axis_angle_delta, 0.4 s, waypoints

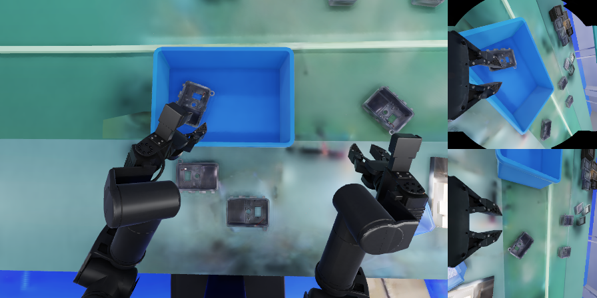R 373 -398 143, 53 -10 -84, -5 -100 8, 44. L 446 76 152, 51 -38 -77, -59 -81 1, 44. Camera 316 -24 881, 7 3 -100, 1 -100 -3

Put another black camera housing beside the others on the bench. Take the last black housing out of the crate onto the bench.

right position: 1.1 -2.1 -0.4; rotation: 0.07 -0.18 -0.98 6.2; gripper: 4.5
left position: 1.3 -0.2 -0.6; rotation: 0.03 -0.02 1.00 3.0; gripper: 4.5
